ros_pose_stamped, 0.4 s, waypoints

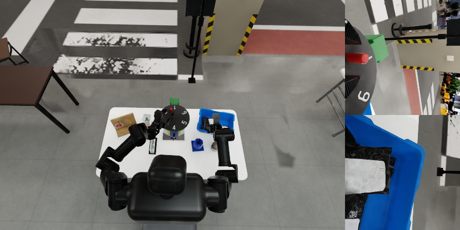R 596 -341 125, 63 4 -78, 8 -100 1, 66. L 563 9 368, 83 -44 -34, -46 -89 2, 48. Camera -106 -16 1473, 51 0 -86, 2 -100 1
right_pose: {position: {x: 0.5963, y: -0.3406, z: 0.1247}, orientation: {x: -0.942, y: -0.039, z: -0.333, w: 0.008}}
right_gripper: {position: 0.0663}
left_pose: {position: {x: 0.5626, y: 0.0090, z: 0.3675}, orientation: {x: 0.798, y: -0.188, z: 0.555, w: 0.143}}
left_gripper: {position: 0.0476}

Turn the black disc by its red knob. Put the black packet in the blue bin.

right_pose: {position: {x: 0.6457, y: -0.3764, z: 0.1179}, orientation: {x: -0.936, y: 0.068, z: -0.345, w: -0.026}}
right_gripper: {position: 0.0553}
left_pose: {position: {x: 0.5680, y: 0.0246, z: 0.3667}, orientation: {x: 0.763, y: -0.299, z: 0.532, w: 0.214}}
left_gripper: {position: 0.0484}
